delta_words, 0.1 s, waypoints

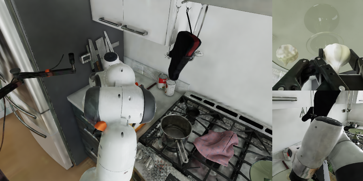R -138 722 939, -6 88 47, -100 -4 -5, 47. Camera 892, 1 63 78, 100 -2 0

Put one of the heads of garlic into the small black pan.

R right 30 up 40 near 40 ccw 1 tipright 2 close 40
